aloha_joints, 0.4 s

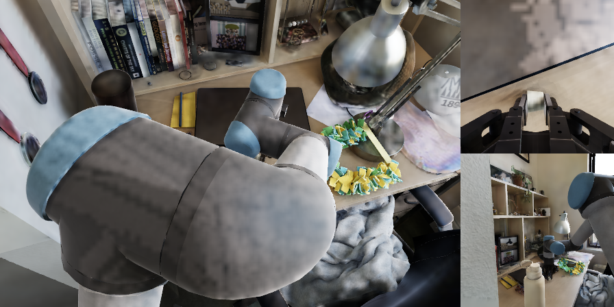R joints -183 -57 99 -133 -90 -5, 627 101 28, 0 0 -100, 3 -100 0, 19. Camera 154 1 787, 50 20 -84, 37 -93 0
[-3.197, -0.991, 1.735, -2.313, -1.566, -0.086, 0.22]

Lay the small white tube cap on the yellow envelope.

[-3.183, -1.039, 1.694, -2.224, -1.571, -0.041, 0.00]
